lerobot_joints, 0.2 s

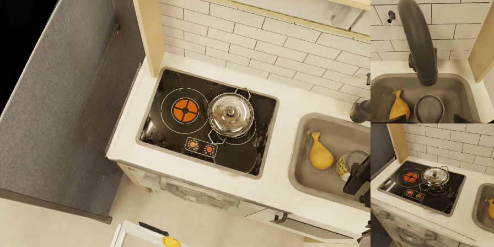R joints -52 124 67 13 -44 -32, 372 -317 113, 86 1 -51, 0 -100 -2, 74. Camera 149 -3 819, 29 10 -95, 30 -96 -1
{"j1.pos": -52.3, "j2.pos": 124.2, "j3.pos": 67.2, "j4.pos": 12.8, "j5.pos": -43.6, "j6.pos": -32.2, "grip.pos": 100}

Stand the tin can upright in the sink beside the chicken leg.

{"j1.pos": -52.6, "j2.pos": 122.8, "j3.pos": 66.3, "j4.pos": 11.9, "j5.pos": -43.4, "j6.pos": -32.7, "grip.pos": 100}
